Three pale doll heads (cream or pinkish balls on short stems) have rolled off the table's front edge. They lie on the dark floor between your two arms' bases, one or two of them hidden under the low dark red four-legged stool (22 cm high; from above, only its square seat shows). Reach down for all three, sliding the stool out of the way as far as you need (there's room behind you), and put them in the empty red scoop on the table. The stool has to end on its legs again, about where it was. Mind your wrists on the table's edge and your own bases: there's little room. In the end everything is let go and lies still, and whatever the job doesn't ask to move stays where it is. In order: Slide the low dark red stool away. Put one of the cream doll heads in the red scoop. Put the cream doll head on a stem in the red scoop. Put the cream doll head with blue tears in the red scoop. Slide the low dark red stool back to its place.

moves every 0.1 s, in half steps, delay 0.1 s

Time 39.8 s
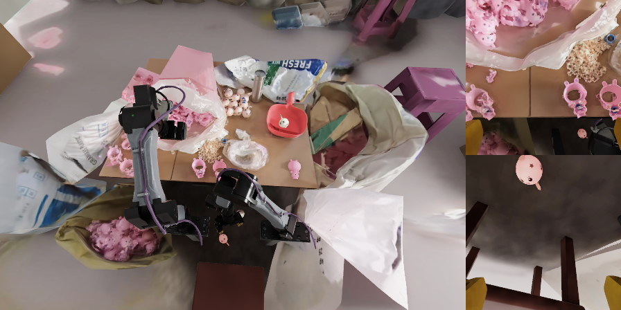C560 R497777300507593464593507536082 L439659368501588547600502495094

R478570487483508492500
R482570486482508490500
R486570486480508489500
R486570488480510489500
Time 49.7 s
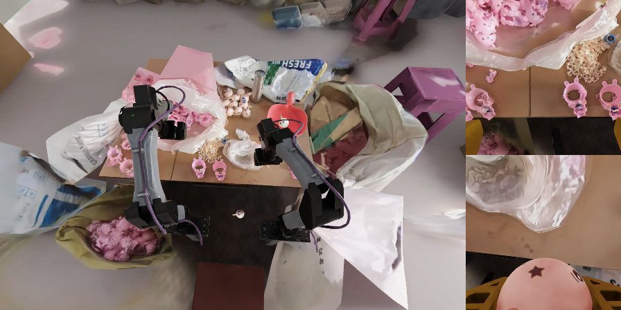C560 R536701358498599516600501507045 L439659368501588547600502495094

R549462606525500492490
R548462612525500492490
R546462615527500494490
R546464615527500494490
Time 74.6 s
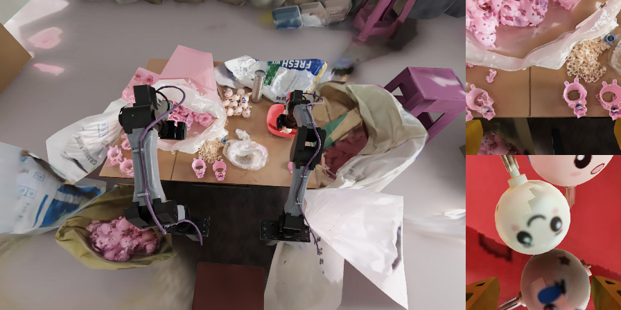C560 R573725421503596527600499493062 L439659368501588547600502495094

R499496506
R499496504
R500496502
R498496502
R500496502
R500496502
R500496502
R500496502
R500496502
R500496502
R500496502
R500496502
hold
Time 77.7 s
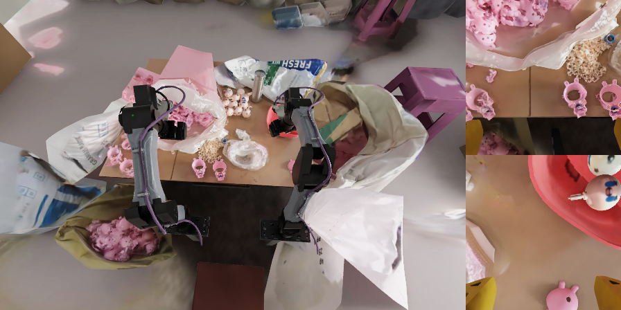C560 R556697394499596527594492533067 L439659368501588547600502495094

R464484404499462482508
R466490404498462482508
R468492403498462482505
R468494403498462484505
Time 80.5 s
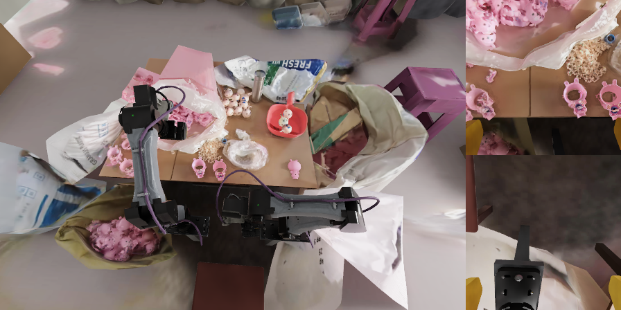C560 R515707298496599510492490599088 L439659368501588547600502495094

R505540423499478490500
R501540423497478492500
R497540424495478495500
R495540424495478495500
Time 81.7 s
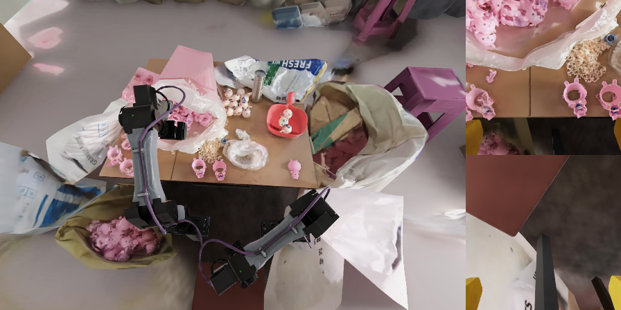C560 R508724260501600504448497586088 L439659368501588547600502495094

R484532417492470503500
R485532419494470503500
R487532419494468503500
R486534417494466503500
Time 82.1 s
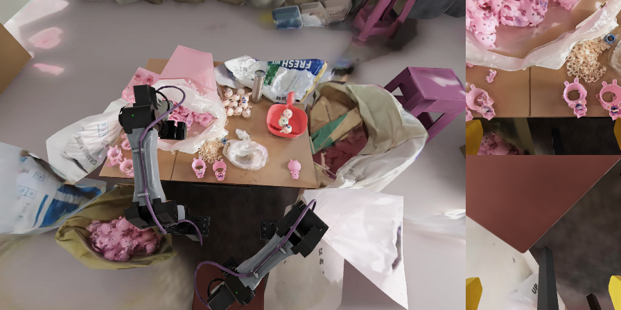C560 R504730247500600501438499578088 L439659368501588547600502495094

R489534419494466503500
R491536420494466501500
R491536420494466501500
R493536422496466501500
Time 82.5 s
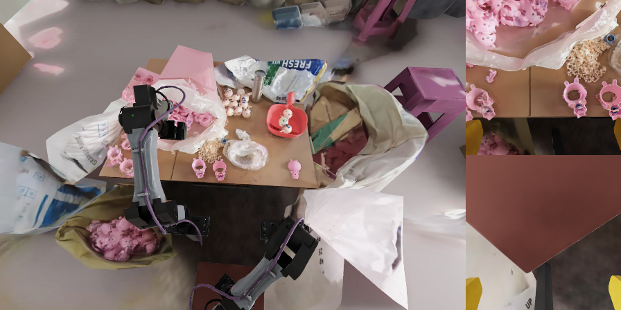C560 R501736234500600499427500568088 L439659368501588547600502495094

R495538422496466501500
R497540422496466503500
R498540426496466501500
R498542426498466500500
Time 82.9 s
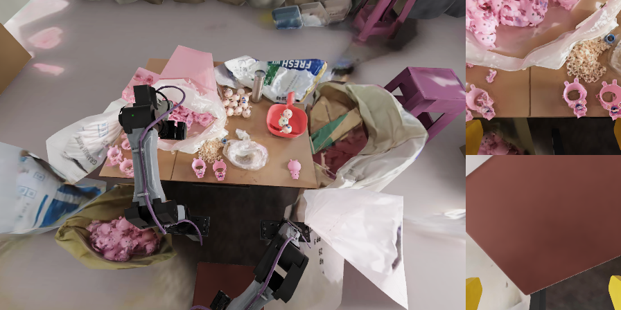C560 R498743222499600497418501557088 L439659368501588547600502495094

R498542426498466500500
R498542426498466500500
R502542427498466500500
R502544429500466500500
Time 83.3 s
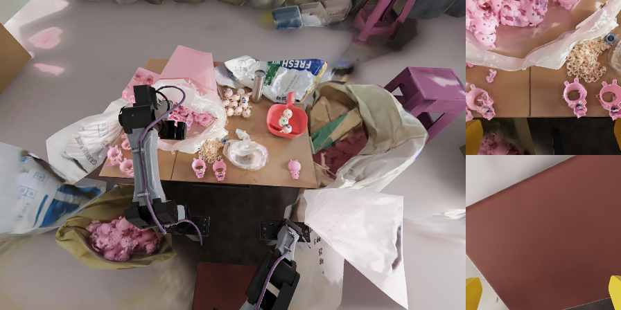C560 R495750209498600494411501545088 L439659368501588547600502495094

R504544431500466500500
R506548430500466500500
R509548436502468500500
R510544442502468498500
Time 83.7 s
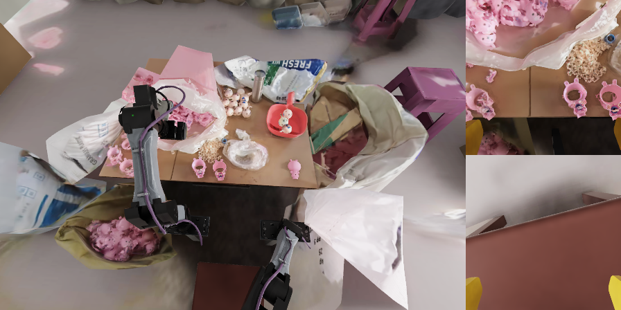C560 R491758196497600491405500532088 L439659368501588547600502495094

R515534462504474497500
R519528475507478495500
R522526483509480495500
R522526485509480495500
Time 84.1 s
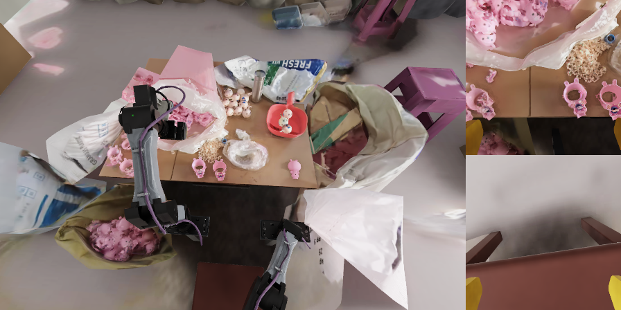C560 R489763186495599487403498523088 L439659368501588547600502495094

R527528494511482494500
R531526502513484492500
R529522504513486492500
R529520506511486492500
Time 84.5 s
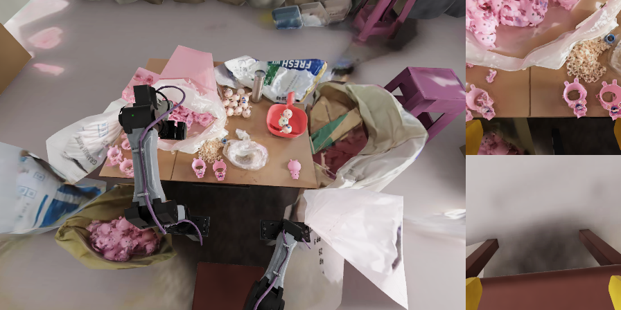C560 R488765181495599486402497517088 L439659368501588547600502495094

R529518506511486492500
R531520506511486492500
R531520504511488492500
R532518512513490492500
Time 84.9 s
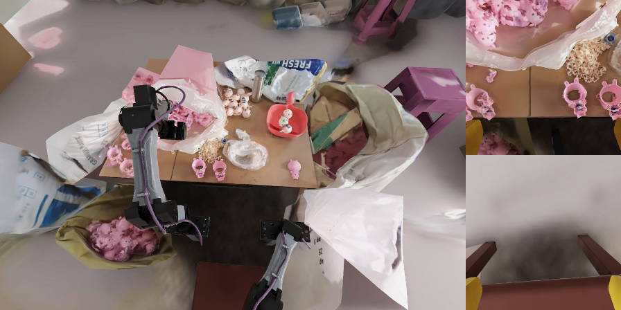C560 R487767179495599485401497514088 L439659368501588547600502495094

R532514516513492492500
R531512520513492492500
R531512520511492492500
R531512518511492492500
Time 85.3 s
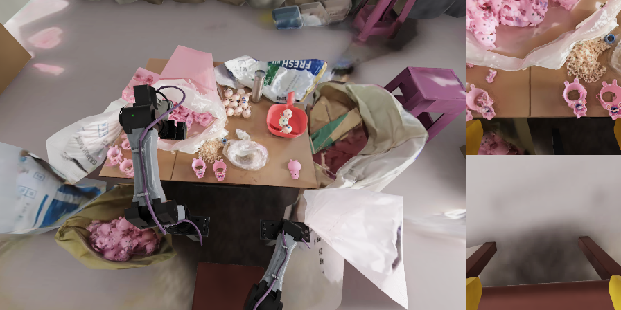C560 R487767178495599486401497513088 L439659368501588547600502495094

R529512518511492492500
R527510516511494492500
R520510513507496495500
R511506509
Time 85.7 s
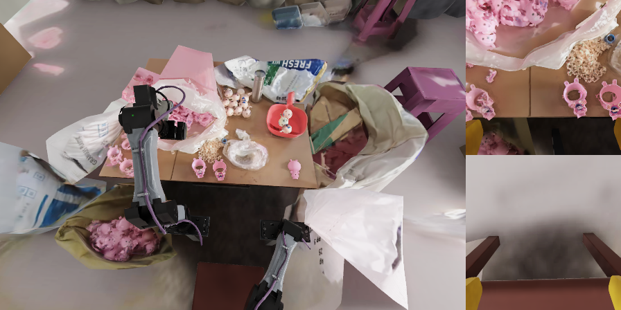C560 R490768179498599489401499510088 L439659368501588547600502495094

R503500504
hold
hold
hold
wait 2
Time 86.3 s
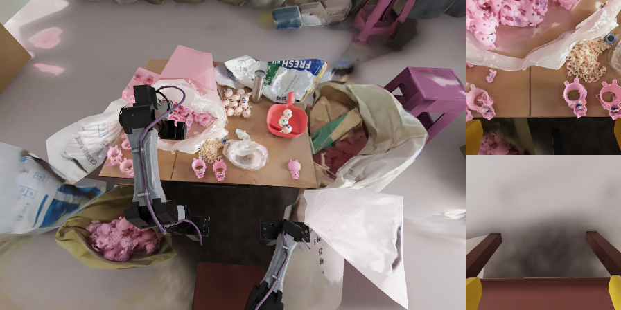C560 R491769180499600490400500510088 L439659368501588547600502495094

hold
R496496499
R495494497
R495494497
R495494497
R495494497
R497494496
R497494496
R497494496
R495494495
R497494494
R497518492494500501500
R497542490492500501500
R498566488490500501500
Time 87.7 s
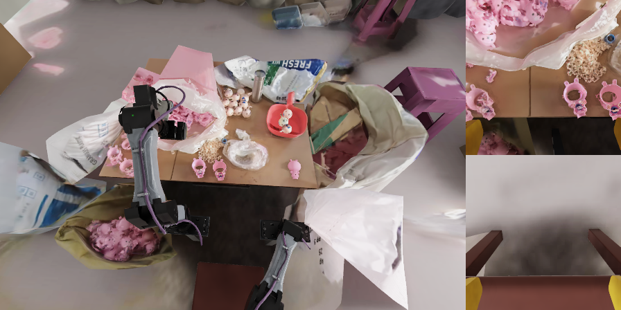C560 R492770181500600491400501510088 L439659368501588547600502495094

R498584486486500502500
R501604490488500502500
R506618497490500499500
R505618495488498500500
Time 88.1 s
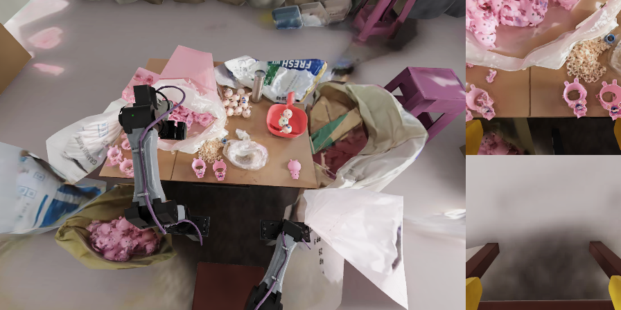C560 R492778179498599485400500509088 L439659368501588547600502495094

R503610492486498500500
R500604488484500502500
R498602488484500502500
R496588488486500502500
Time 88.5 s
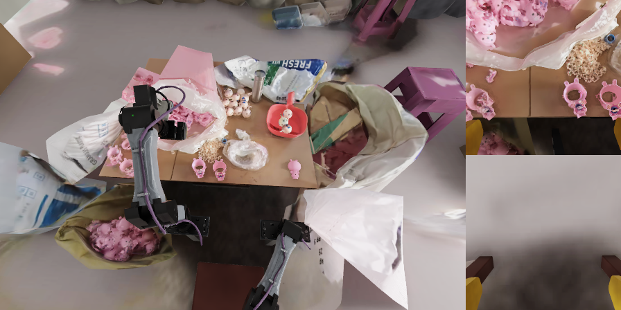C560 R493790178499598481400501509088 L439659368501588547600502495094

R494574487486500502500
R492546485488498504500
R492524483489496506500
R490514489490498503500
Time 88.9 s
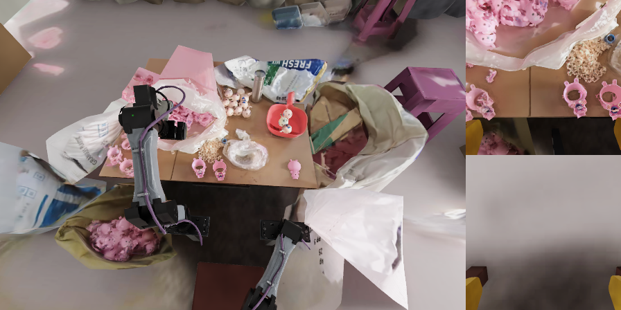C560 R494801179500597477400501509088 L439659368501588547600502495094

R492516499492498503500
R493516511
R495516521498500500500
R489508526496502501500
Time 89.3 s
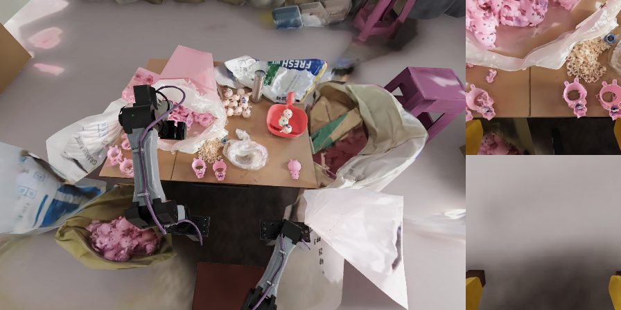C560 R494802179499597475400501507088 L439659368501588547600502495094

R487502538498506500500
R485500555502508500500
R483504565504508497500
R482502571506508499500
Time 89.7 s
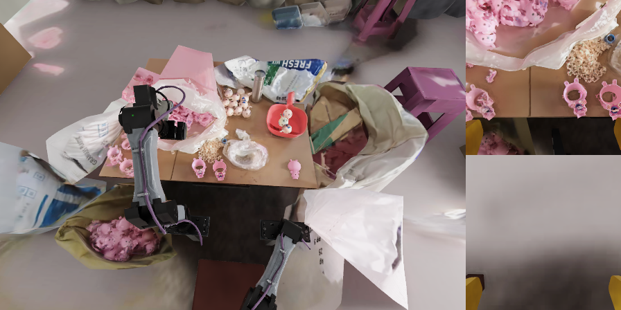C560 R494802182499596472400501508088 L439659368501588547600502495094

R484502573506508499500
R487500579506508499500
R487500581504508499500
R488498587504506499500
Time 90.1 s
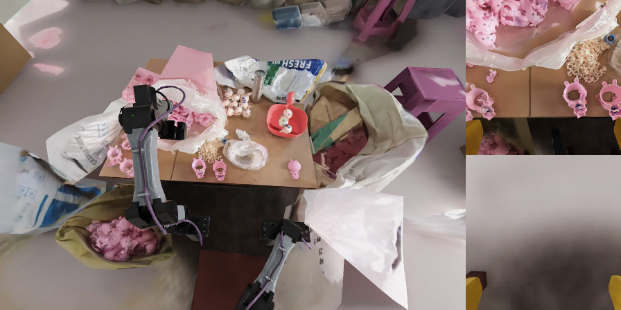C560 R494802191499596473401502510088 L439659368501588547600502495094

R488498590502506502500
R491498592
R493498596
R491500566
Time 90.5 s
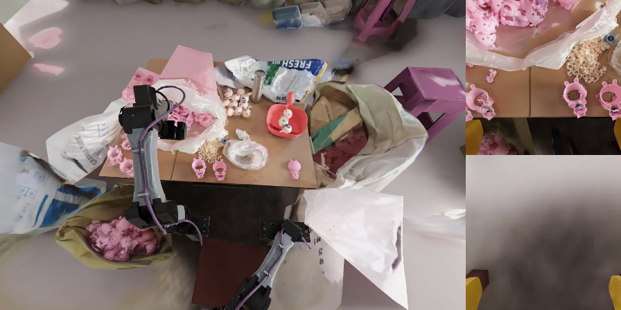C560 R495802206500597475401503513089 L439659368501588547600502495094

R493498564
R495496563499498504500
R496496559
R496498561503498504500
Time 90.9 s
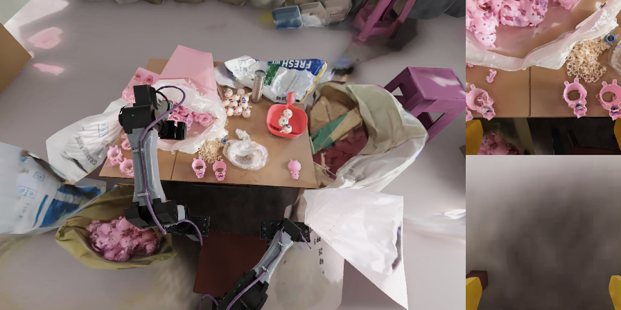C560 R496802215499596473401503513089 L439659368501588547600502495094

R498500555
R499496553503496504500
R499498551
R496498541
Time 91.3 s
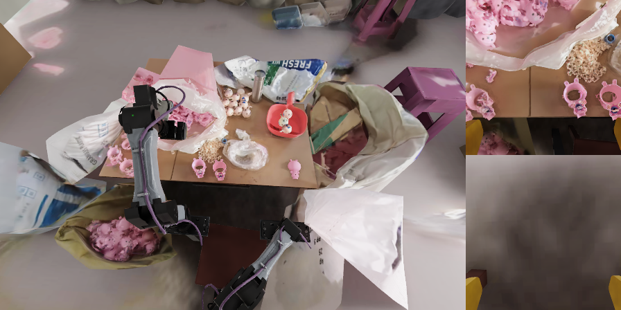C560 R497801222499596473401502512089 L439659368501588547600502495094

R497500535505498503500
R498500533
R499500535
R497500539504500501500
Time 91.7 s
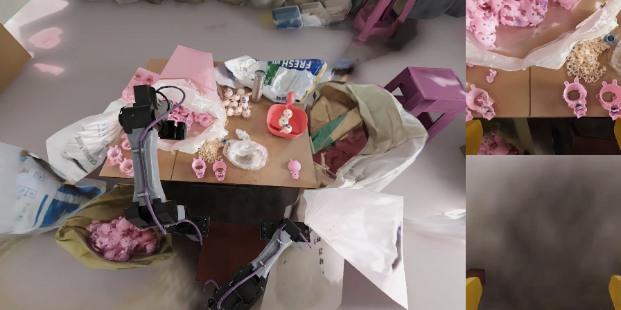C560 R497801225498596472401501510089 L439659368501588547600502495094

R500502540
R500502540
R501502534506500501500
R502504530506500499500
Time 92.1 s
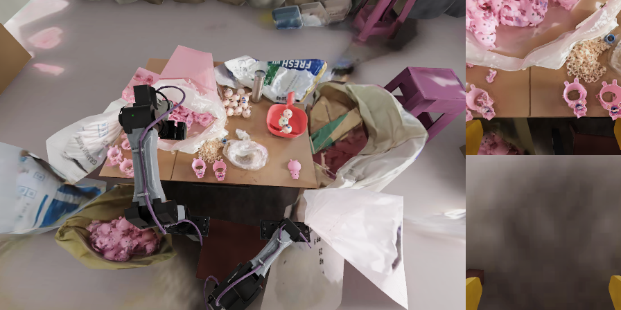C560 R497801227498596471400500509089 L439659368501588547600502495094

R502504526508500499500
R499504524508502499500
R499504524508502499500
R502504526508502499500
R501504524508502499500
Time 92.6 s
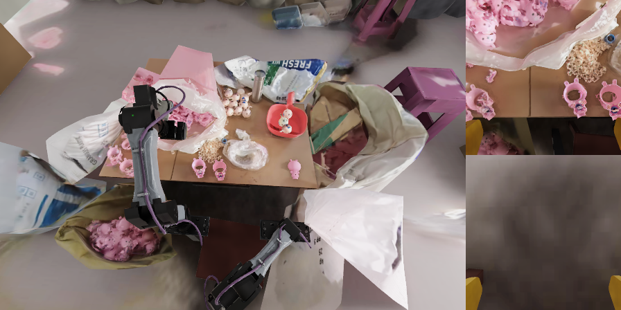C560 R497801228498596471400500508089 L439659368501588547600502495094

R503504520508502499500
R504504518506502499500
R504502516506502499500
R504502514506502499500
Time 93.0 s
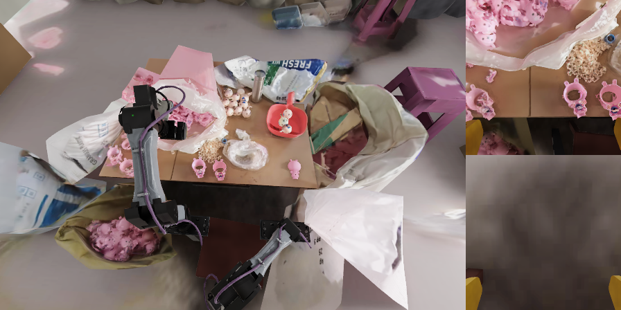C560 R496801229498596472400500509089 L439659368501588547600502495094

R503502510
R503502506
R503502506
R503502504
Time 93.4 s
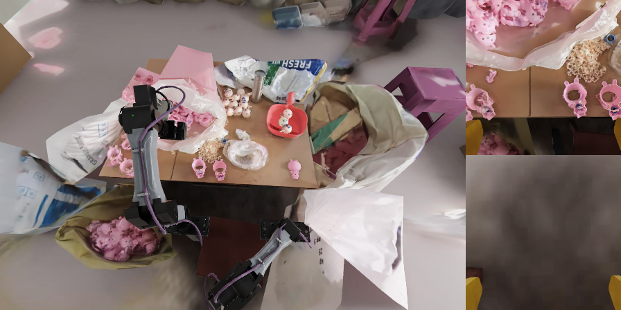C560 R496801230497596473400500509089 L439659368501588547600502495094

R502484484
R499466466
R498434458504500497500
R495408452
